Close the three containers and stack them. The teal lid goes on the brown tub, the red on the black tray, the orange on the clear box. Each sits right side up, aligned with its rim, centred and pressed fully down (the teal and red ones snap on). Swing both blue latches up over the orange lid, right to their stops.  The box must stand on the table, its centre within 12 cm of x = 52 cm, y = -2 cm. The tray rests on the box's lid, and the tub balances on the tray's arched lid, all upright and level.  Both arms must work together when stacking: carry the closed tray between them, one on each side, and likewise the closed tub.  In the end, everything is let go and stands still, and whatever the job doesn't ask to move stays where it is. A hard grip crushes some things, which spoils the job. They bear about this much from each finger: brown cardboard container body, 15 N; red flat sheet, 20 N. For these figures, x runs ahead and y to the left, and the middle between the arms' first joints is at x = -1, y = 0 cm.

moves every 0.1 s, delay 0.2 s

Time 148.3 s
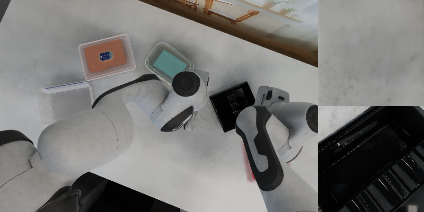C585 R579724263475596509527498596022e549604174 L534723271523597491528502596024e441607226

R539489466498489498500 L509493473502488501500
R534489472498492498500 L504494480502491501500
R536489471498492498500 L506493478502491501500
R538490470498491498500 L508493478503490500500
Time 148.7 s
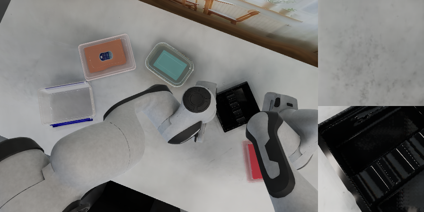C585 R587724256475596507521498598022e551604171 L542723260523597492521503598024e446606221

R542490468498489498500 L512493475503489500500
R536490473498491498500 L506494483503491500500
R538491472498491498500 L509494481502491500500
R539492471498491499500 L511493482502490500500
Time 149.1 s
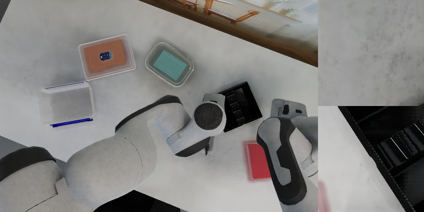C585 R594723250475597506515498599022e553603168 L548723251523597494516502599024e451606216

R539493470498491499500 L513493483503490500500
R542493469498491499500 L516493481503490500500
R542494469498490499500 L519493480503490499500
R542496469498490499500 L519494481503490499500
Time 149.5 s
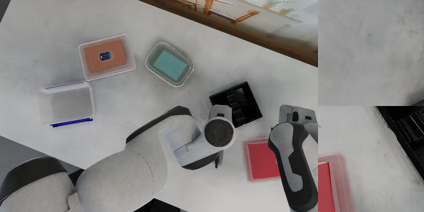C585 R601722245475597505509497600022e555604165 L554723242523597495510503599024e455606211

R541497470498490499500 L520496483503490499500
R541498471498491499500 L520498484503490499500
R540498471498491499500 L521500485502490500500
R540498471498491499500 L522501486502490500500
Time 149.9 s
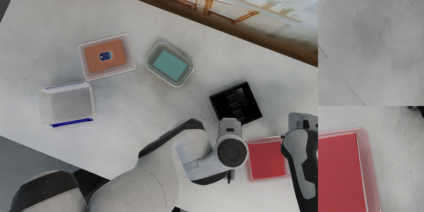C585 R609722239475597503502497600022e558604163 L561722232523597497503502600024e459607205

R539498472497491499500 L521502488502491500500
R533498476497493499500 L515502496503493500500
R530498478498493499500 L512502499503493500500
R527499480498493499500 L510502502502494501500
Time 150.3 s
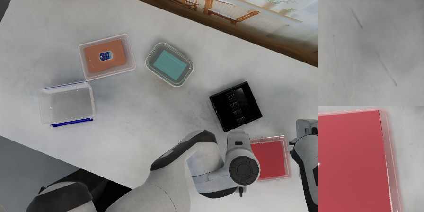C585 R616722233475597502497498600022e560606161 L569722223524597499497502600024e463609200

R526499480498494499500 L509501503502494501500
R525498480497494499500 L508501504502494501500
R524498481497495499500 L506500506502495501500
R522498482497495500500 L504501507502495501500
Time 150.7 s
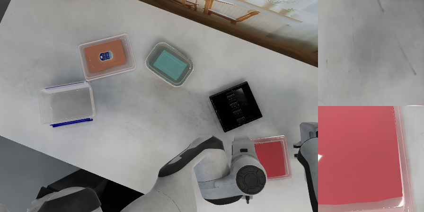C585 R620723231475597501494497600022e561607161 L572723219524597499494502600024e465611198

R521498482498496500500 L503502508502495501500
R521499482498496499500 L503502509502495501500
R522500482498496499500 L503502508502495501500
R520499483498496499500 L503502509502496500500
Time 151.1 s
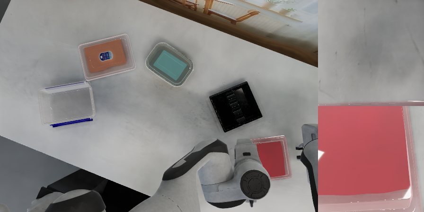C585 R621723230475597501492497600022e562608160 L574724217524597500492502600024e467612196

R519498485498496499500 L501501511503496500500
R517497486498496499500 L499500513503497500500
R516497486497496499500 L498499514503497500500
R516496486497497499500 L498498514502497500500
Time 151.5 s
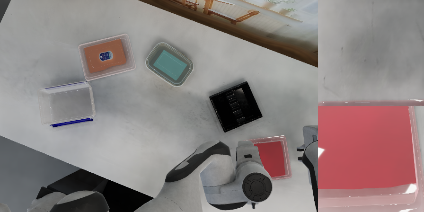C585 R623724229475597501491497600022e563608160 L575725216524597500491502600024e468613196

R515496486497497499500 L498498514502497500500
R515496486497497499500 L498498514502497500500
R515496486497497499500 L497498514502497500500
R515496486497497499500 L497498514502497500500
R515496486498497499500 L497498512502497500500
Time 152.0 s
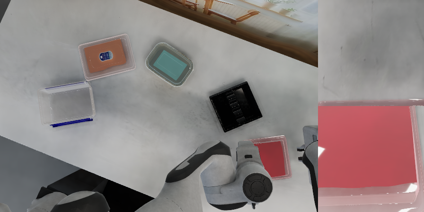C585 R623724229475597500491497600022e563608160 L576724216524597501491502600024e468613196

R515496486498497499500 L498498510
R513496488 L498498509
R511497490 L498498508
R509498491 L498498508
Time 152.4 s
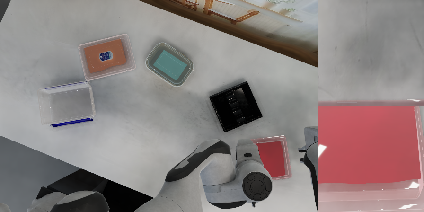C585 R624724228476597500490498599022e563609160 L575724217524597501490501600024e468613196

R509498492 L498498508
R509498492 L498498507
R509497492 L499498505
R509497492 L499499502
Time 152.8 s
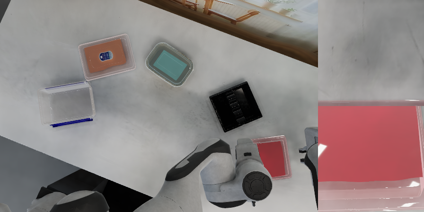C585 R624724228476597500490498599022e563609160 L575724219524597502489500599024e468613196

R509497492
R509497492
R509497492
R508498493
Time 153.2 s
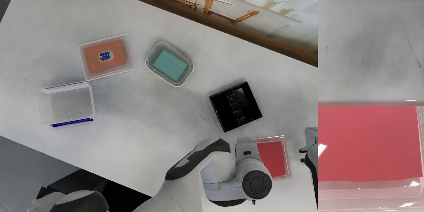C585 R625724227476597499489498599022e563609160 L575724219524597503488500599024e468613196

R506499495
R503500497
hold
hold
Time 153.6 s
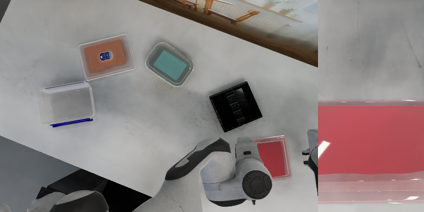C585 R627723225476597498488499599022e564609159 L575724219524597503488500599024e468613196

R498500501
R498500501
R498500501
R498500501
R498500501
R498500501
R498500501
R498500501
R497504501 L499504499
R497509501499501500500 L498508498
R498519501 L498518498
R499526501 L498526499
R501523501 L500525500
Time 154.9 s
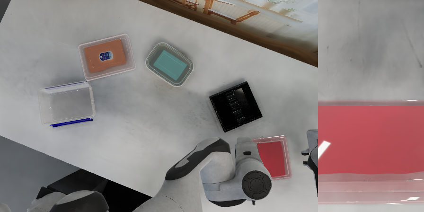C585 R626725225475597497488499599022e564610159 L575725219524597503489500599024e468614196

R505523502 L501527500
R507521502 L502525501
R508519503501502497500 L503523502
R507516503501502497500 L504520502
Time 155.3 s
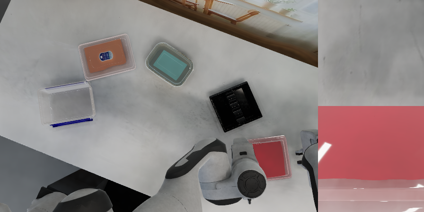C585 R625731225474596496487500599022e566613160 L573731218524597502489500599024e469616196

R507514503501502497500 L505517503
R506512503500501497500 L506516503
R506512503 L507515503
R506509503500502497500 L508513503
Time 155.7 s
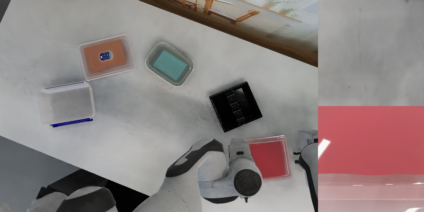C585 R625736225474596497487500599022e567615161 L573735218523597502489500599024e470618197

R506509503501502497500 L508513503
R506510503501502497500 L509514504
R506508503500502498500 L509513504
R506506502500502498500 L509511504
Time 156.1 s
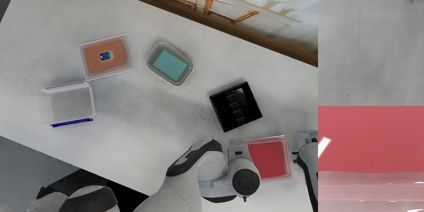C585 R625738225474596497487500599022e568617161 L572737218523597502489500599024e471619197

R506504503500502497500 L509509504
R506503502500502497500 L508507504
R506502502500502497500 L508506503
R506502502500502497500 L507506503
